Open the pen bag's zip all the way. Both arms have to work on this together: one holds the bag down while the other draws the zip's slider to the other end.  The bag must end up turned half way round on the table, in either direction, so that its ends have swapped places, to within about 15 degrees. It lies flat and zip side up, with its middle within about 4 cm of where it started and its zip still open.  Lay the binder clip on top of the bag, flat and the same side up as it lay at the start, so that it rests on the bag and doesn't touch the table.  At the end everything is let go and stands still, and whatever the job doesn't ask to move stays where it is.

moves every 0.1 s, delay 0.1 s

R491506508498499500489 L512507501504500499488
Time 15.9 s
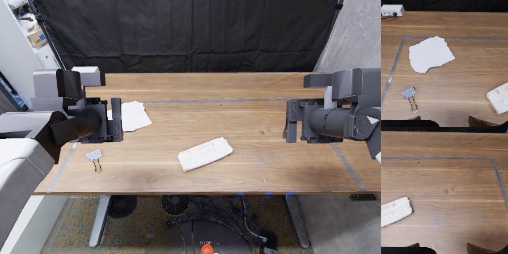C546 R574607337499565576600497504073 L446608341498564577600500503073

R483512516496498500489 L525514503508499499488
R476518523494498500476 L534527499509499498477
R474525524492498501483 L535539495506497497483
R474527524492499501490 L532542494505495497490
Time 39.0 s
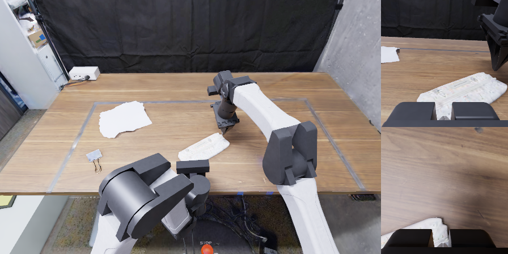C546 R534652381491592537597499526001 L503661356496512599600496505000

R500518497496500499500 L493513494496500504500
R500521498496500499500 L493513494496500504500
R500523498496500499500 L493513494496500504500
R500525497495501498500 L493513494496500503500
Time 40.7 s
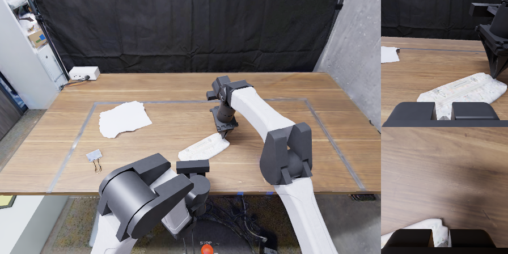C546 R534656380492594533597499526001 L503661356496512599600496505000

R500508499 L493513494496500504500
R501508499 L493513494496500504500
R500508499 L493513494496500503500
R500508498 L493513494496500503500
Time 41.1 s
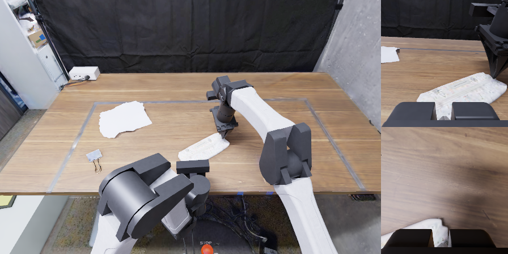C546 R534656380492594533597499526001 L503661356496512599600496504000

R501508498 L493512494496500503500
R501509498 L493513494496500504500
R500508498 L493513494496500504500
R499508497 L493513494496500504500
R496508495 L493513494496500504500
R494508493498501500500 L493513494496500503500
R489508490498502500505 L493513494496500503500
R484508486498503501505 L493513494496500504500
R477508481497503502507 L493513494496500504500
R472508478496503502507 L493513494496500504500
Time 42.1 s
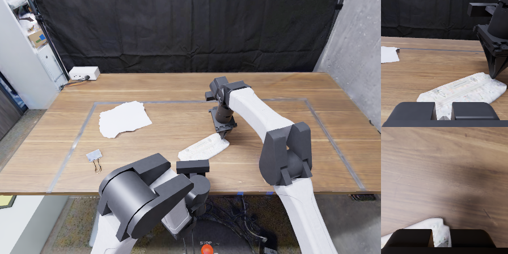C546 R533657379494594534597497525001 L503661356496512599600496504000

R469508476496504503508 L493513494496500503500
R469508476496504503506 L493513494496500503500
R470508477496505503505 L493513494496500504500
R470508478496505503500 L494513494496500504500
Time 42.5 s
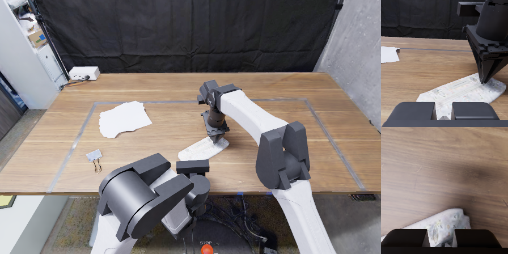C546 R525656374495594533597497523005 L503661356496512599600496505000

R471508478496505503500 L494513494496500504500
R471508477496505503500 L494513494496500503500
R471508477496506503500 L494513494496500503500
R471508477496506503500 L494512494497500504500
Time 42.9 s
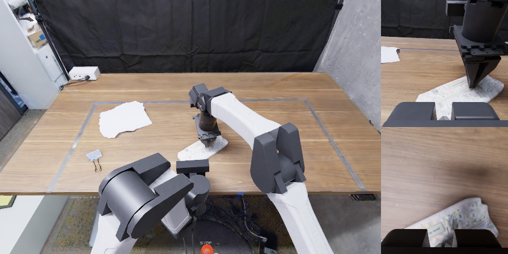C546 R518657370495594533598498521005 L502661356496512599600496505000

R471508477497506503500 L494513493496500504500
R471508478497506503500 L494513493496500504500
R471508478497506503500 L494513493496500504500
R472508480497506503500 L494513493496500503500
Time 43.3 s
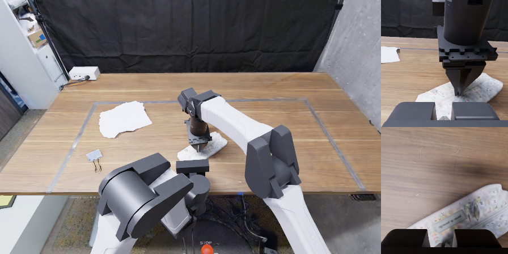C546 R509657363495595531598499518005 L502662356496512599600496505000

R472507481498507503500 L494513493496500503500
R472507482498507503500 L494513493497500504500
R472507483498507502500 L494512493497500504500
R472507484499506502500 L494514493496500504500
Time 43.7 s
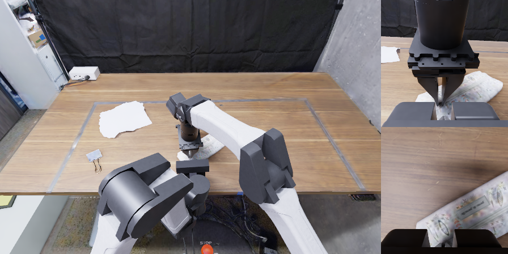C546 R500657357494595529599501515005 L502662356496512599600496505000

R477507489499505502500 L494514493496500504500
R482507493500505502500 L494514493496500504500
R487507496499505503500 L495513493496500504500
R488507496499503503500 L495513493496501504500
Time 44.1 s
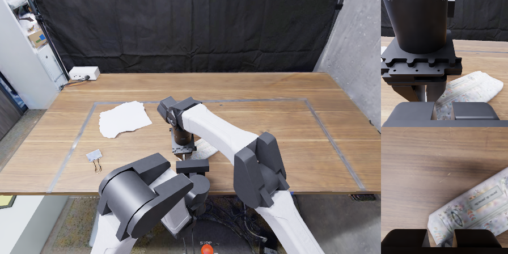C546 R496657353497595530599500513005 L502661356495512599600496505000

R488500496500502504500 L495508493497501502500
R488493496501502505500 L495504493498501502500
R488481496502501506500 L495497493499501501500
R488469496504501508500 L495490493500501500500
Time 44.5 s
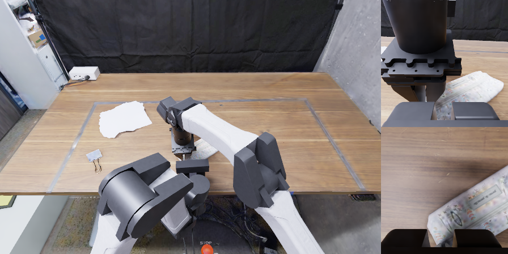C546 R496657353497595530599499511005 L502662356495512599600497505000

R488456497506501510500 L496481493502501498500
R489443497508501511500 L497473494504500496500
R490434499510501512500 L499466497505500494500
R492426501512500512500 L501459499507500492500
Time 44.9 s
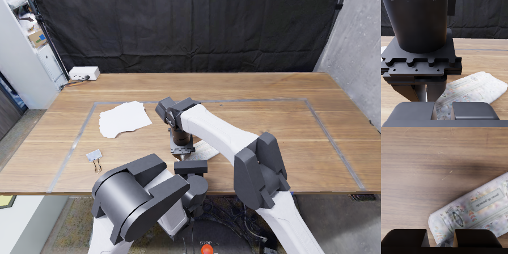C546 R495656352496595530599501511006 L501661354496514599600498504000

R502431511511494510500 L503456501509500491500
R513442520509489508500 L503457502509500490500
R525455525507482505500 L502465501508499492500
R536461529506478504500 L501470501507499493500
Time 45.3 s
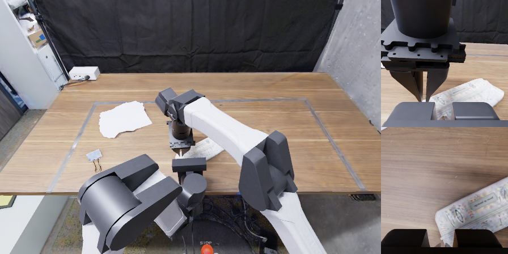C546 R494647353489594533598506517006 L501656354497512599600496504000

R530465523506482503500 L501473501506499493500
R530468518506480503494 L501474501506499493500
R530470514506479503494 L501473501506499493500
R523471508506481503500 L501473501506499493500
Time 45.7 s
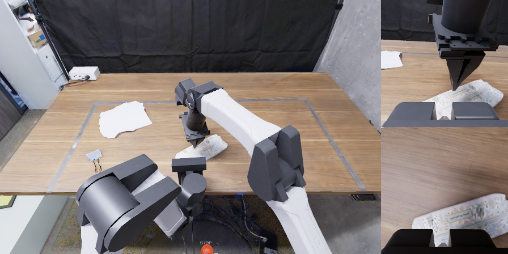C546 R506647361485594531594505533000 L501655354497511599600495504000

R525469505506482503500 L502477501506500494500
R525462506508484503500 L501486500504500496500
R523457506509485504500 L500496499
R521456507509486504500
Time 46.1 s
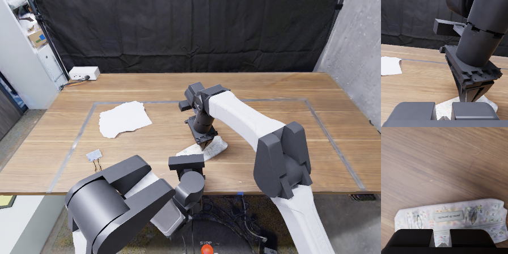C546 R514651362482595524588504548000 L501649355497506600599490503000

R515458506509489505500
R513460505509491505500
R511461504508493505500
R511461504508494504500
